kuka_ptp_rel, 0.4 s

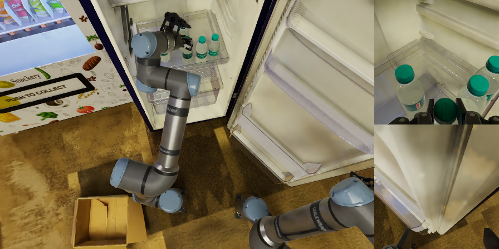R joints -139 -75 -44 -131 111 -45, 142 -443 726, 49 -1 -87, -1 -100 0, 87. L joints 80 -81 49 -102 -103 12, 655 170 685, 63 -35 -69, -48 -88 1, 30. Camera 31 78 1490, 30 7 -95, 9 -100 -5

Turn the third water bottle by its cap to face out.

L: PTP_REL {A1 -13.75, A2 1.71, A3 -4.22, A4 14.08, A5 33.47, A6 -33.28}
L: GRIP(17.8)
